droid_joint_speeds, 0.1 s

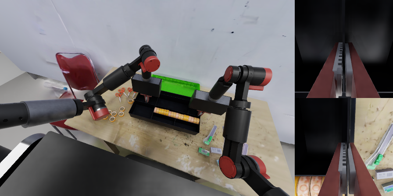R joints 147 -116 -88 -73 -22 123 7, 485 -134 133, 14 0 -99, -1 -100 0, 2. L joints -136 -102 136 -80 -29 119 -56, 499 153 123, -1 0 -100, -1 -100 0, 2. Torso joints 425. Base. Head 18 52. Camera 106 18 660, 59 20 -78, 30 -95 -1

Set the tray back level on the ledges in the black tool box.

[0.12, 0.03, 0.07, 0.21, 0.03, -0.11, 0.03, 1.00, -0.13, -0.03, -0.04, 0.28, -0.01, -0.13, 0.13, 1.00, 0.000, 0.000, 0.000, 0.00, 0.00, 0.00]
